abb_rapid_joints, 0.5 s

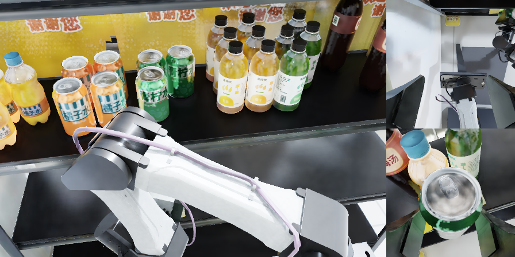R joints 61 167 53 69 69 54, 291 -14 -197, 94 -23 -25, -28 -94 -18, 65. L joints 17 71 101 -93 7 14, 188 276 311, 46 1 -89, 2 -100 0, 87. Camera -164 -32 486, 72 -11 -69, -16 -99 0
T_ROB_R: MoveAbsJ [60.8,167.1,52.7,69.2,68.9,53.9], vmax, fine, tool0;
T_ROB_R: g_MoveTo 65.1;
T_ROB_L: MoveAbsJ [17.5,70.7,100.5,-93.3,7.2,14.4], vmax, fine, tool0;
T_ROB_L: g_MoveTo 87.0;

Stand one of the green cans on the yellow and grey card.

T_ROB_R: MoveAbsJ [60.2,170.3,53.4,64.4,73.3,53.6], vmax, fine, tool0;
T_ROB_R: g_MoveTo 23.5;
